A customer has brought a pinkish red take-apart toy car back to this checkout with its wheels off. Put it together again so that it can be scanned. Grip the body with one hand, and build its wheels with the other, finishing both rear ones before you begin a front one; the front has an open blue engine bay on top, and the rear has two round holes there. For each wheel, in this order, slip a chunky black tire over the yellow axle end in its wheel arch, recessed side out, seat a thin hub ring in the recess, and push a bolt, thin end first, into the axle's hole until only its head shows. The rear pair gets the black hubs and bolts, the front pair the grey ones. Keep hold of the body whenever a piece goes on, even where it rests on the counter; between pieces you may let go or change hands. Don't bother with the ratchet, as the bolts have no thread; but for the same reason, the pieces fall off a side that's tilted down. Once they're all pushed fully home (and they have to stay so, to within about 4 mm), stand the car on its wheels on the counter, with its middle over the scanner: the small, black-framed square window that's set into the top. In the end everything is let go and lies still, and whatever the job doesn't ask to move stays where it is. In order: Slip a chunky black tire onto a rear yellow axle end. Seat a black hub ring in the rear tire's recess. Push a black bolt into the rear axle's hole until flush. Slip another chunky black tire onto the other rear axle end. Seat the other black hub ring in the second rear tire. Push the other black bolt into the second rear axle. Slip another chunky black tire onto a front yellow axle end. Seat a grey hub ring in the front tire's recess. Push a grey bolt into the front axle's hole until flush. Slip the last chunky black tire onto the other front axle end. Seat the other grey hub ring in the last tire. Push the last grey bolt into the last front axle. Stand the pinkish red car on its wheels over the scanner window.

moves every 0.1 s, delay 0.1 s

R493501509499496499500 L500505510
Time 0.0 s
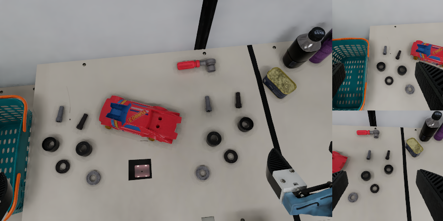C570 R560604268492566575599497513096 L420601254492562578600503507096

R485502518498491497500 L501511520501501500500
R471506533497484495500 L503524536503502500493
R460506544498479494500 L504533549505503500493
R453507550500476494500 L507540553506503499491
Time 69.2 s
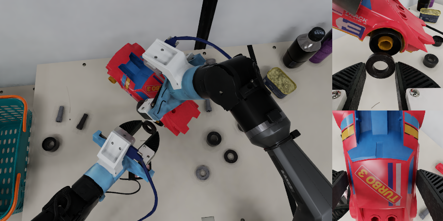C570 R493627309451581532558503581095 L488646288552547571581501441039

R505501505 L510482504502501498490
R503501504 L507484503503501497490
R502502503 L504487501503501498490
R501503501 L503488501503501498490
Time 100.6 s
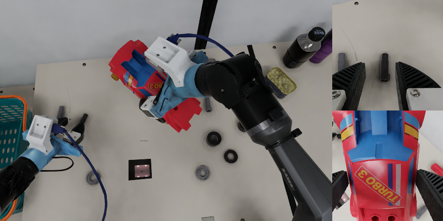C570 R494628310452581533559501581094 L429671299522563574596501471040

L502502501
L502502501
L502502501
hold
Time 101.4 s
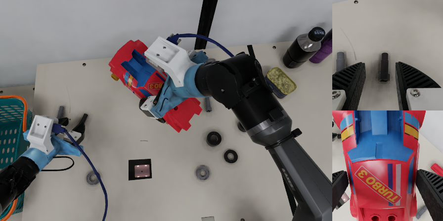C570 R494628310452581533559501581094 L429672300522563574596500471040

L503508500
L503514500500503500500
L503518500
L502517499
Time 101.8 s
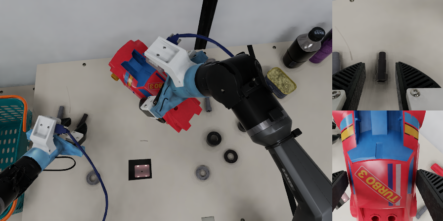C570 R494628310452581533559501581094 L431675300525563573595499468040

L501514499500501500500
L500510500
L500507500
L500504499
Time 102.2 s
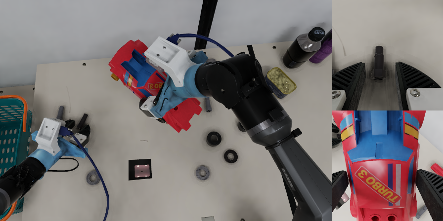C570 R494628310452581533559501581094 L431679300526563573594499467040

L499502499
hold
hold
L499501499500500500468
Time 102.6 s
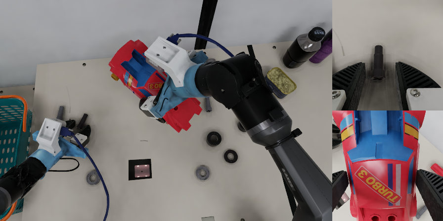C570 R494628310452581533559501581094 L431680300526563573594499467040

L499501499500500500468
L499501499500500500481
L499501499500500500489
L500500499500500500489
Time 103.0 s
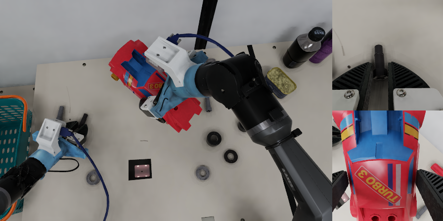C570 R494628310452581533559501581094 L431680300526563573594499467020

L500500500500500500489
L500490500
L500480500
L514470496501503498490
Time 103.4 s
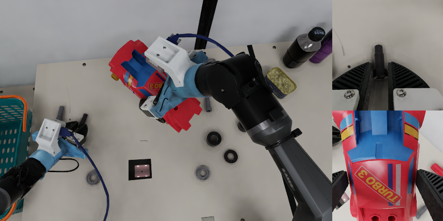C570 R494628310452581533559501581094 L432678299527563573594498467020

L528464493503506497490
L542462490506509494490
L551464486508511493490
L559469478510513491490
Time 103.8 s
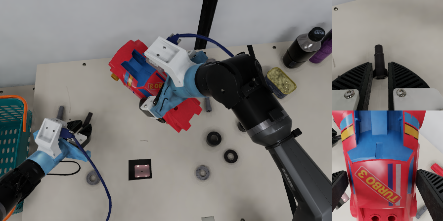C570 R494628310452581533559501581094 L442668296536558573591496459020

L566471473512514489490
L564469469516513488490
L559467467519511489490
L551465470520508491490
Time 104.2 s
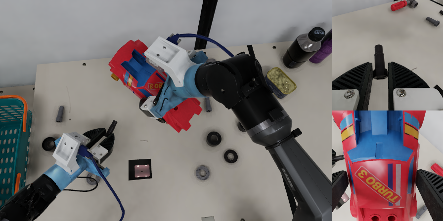C570 R494628310452581533559501581094 L464661286553543573583491445020

L544465474520505492490
L536467482518503494490
L530470487517501495490
L528475501512500497490
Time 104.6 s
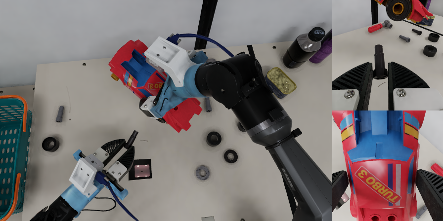C570 R494628310452581533559501581094 L477652278560526576579497439020

L528480512507499498490
L520487513503499499490
L513490509
L506495504
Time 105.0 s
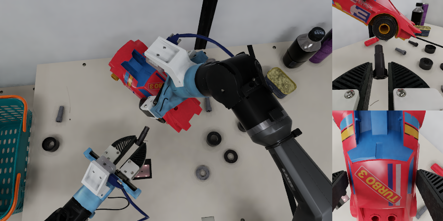C570 R494628310452581533559501581094 L483648281559520578580499440020

L504498502
L505497502
L505497502
L504497501
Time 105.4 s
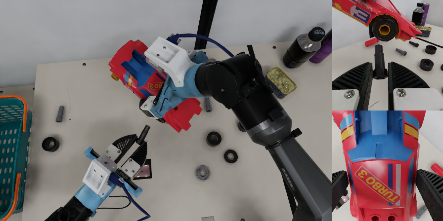C570 R494628310452581533559501581094 L484648281559520578580499440020

L502498501
hold
hold
hold
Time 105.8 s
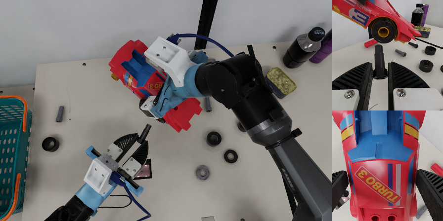C570 R494628310452581533559501581094 L484648282559520578580499440020

hold
L501496500501502500490
L501493500502504501490
L503489500502506502490
L503486500502506502490
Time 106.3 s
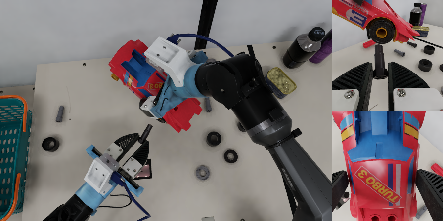C570 R494628310452581533559501581094 L485647282562520576577502437020

L504487502502505501490
L504490503501503500490
L503494504
L502496504
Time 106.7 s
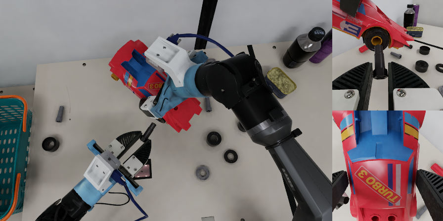C570 R494628310452581533559501581094 L487644282565520573574504433020

L502497504
L502499503
L502500504
L502501504
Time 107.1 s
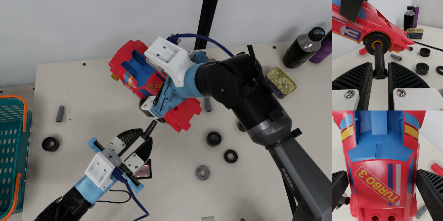C570 R494628310452581533559501581094 L488643284565520573574505433020

L502500504
L502500504
L502500504
L502500504
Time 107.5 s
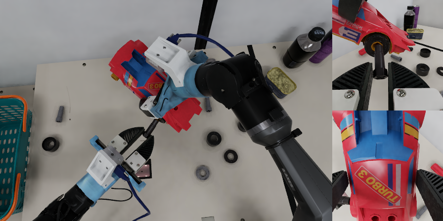C570 R494628310452581533559501581094 L489643285565520573574504433020

L501501504
L500501503
L500503502
L500504502
